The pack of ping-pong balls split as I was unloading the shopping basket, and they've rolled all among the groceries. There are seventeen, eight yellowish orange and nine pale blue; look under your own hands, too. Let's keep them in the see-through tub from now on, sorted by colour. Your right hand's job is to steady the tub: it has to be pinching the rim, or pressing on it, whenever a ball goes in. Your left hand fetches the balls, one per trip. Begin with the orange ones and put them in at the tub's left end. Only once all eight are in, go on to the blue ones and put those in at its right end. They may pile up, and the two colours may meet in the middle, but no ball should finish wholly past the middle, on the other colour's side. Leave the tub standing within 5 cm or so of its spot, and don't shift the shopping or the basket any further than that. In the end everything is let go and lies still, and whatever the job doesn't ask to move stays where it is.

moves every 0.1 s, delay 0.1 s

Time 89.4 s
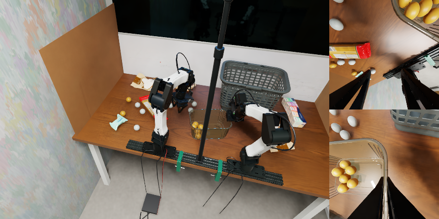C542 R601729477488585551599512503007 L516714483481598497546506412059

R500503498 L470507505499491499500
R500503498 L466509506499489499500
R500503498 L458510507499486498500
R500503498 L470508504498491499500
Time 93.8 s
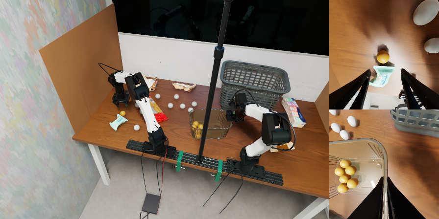C542 R601729477488585551599512503007 L426737514497600498600503490059

R501503498 L499506500
R500503498 L500502501
R500503497
R500503498
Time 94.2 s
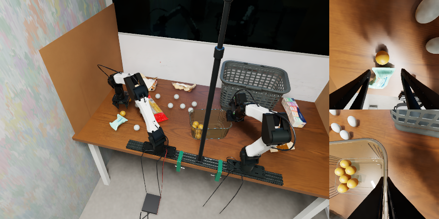C542 R601729477488585551599512503007 L426739513500600497600500491059

R500503498
R500503497
R501503498 L496510501
R501503497 L493519502
R500503498 L495517499
R500503497 L499519496
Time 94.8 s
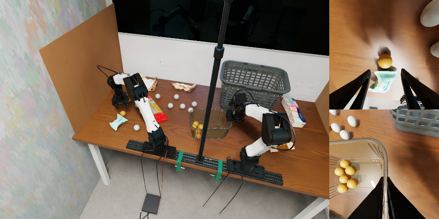C542 R601729477488585551599512503007 L424742515499600499600501491060

R500503497 L500518497
R500503498 L502517495
R501503498 L505519492497500497500
R501503498 L505518492497500498500
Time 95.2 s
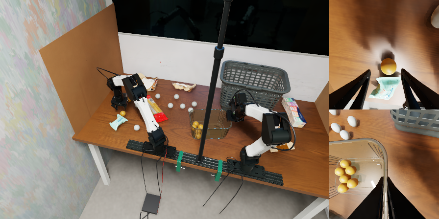C542 R601729477488585551599512503007 L423746516498600500600502491060

R500503497 L505517493497500498500
R500503497 L505514492497500498500
R500503498 L505514492497500498500
R500503498 L505514493497500498500
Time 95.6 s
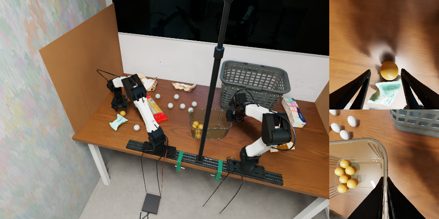C542 R601729477488585551599512503007 L422749516498600500600502491060

R501503498 L506516492497500498500
R501503497 L506514492497500498500
R500503498 L506511492497500498500
R500503498 L505508493498500498500
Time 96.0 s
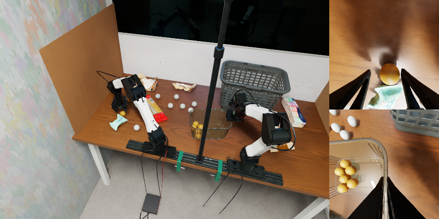C542 R601729477488585551599512503007 L422752516499600500600501491060

R500503497 L505507493498500498500
R500503497 L506507492497500498500
R501503498 L506507492497500498494
R501503498 L505506494498500499494
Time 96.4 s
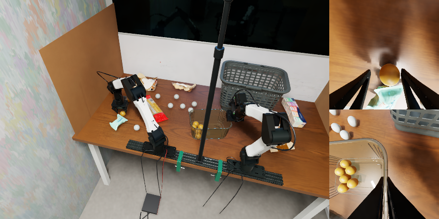C542 R601729477488585551599512503007 L423753515499600499600501491058

R500503498 L503504496499500499488
R500503498 L501501499499500500488
R500503497 L500499500500500500488
R500503498 L500499500500500500488
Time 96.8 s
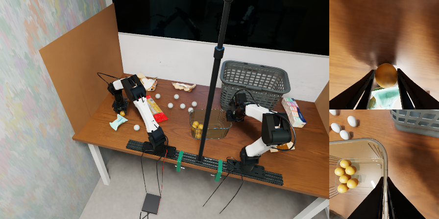C542 R601729477488585551599512503007 L424754514500600498600499491042

R501503498 L500499501500500500488
R501503498 L500499501500500500488
R500503497 L500499501500500500488
R500503497 L499499501500500500494
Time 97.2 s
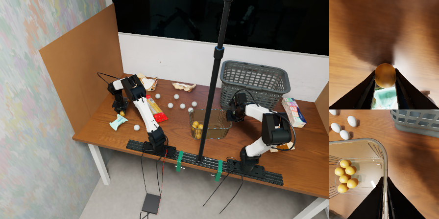C542 R601729477488585551599512503007 L424754514500600498600499491034

R500503498 L500499501500500500494
R500503498 L499499501500500501494
R500503498 L499499501500500501504
R501503497
R501503497
R500503497 L504482500
R500503498 L509466499
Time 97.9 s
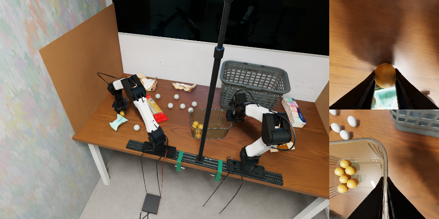C542 R601729477488585551599512503007 L424754514500600498600499491034

R500503498 L523453497
R500503497 L535442499505500504500
R500503497 L543446499506499505500
R501503498 L545461496504498503500
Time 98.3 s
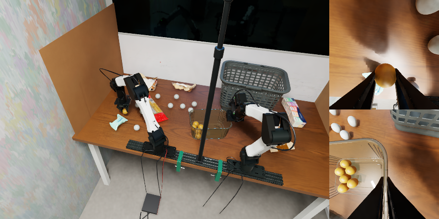C542 R601729477488585551599512503007 L432743511502600495599498490034

R501503498 L544477491502497501500
R500503497 L533487491501497500500
R500503497 L533487491501497501500
R500503498 L537486491502497501500
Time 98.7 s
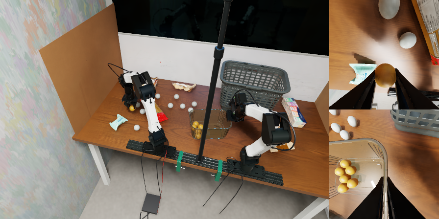C542 R601729477488585551599512503007 L444737509501600496599499489034

R500503498 L544485490503497501500
R501503497 L532486494503497502500
R501503497 L531487494503497502500
R500503497 L535490492503497501500
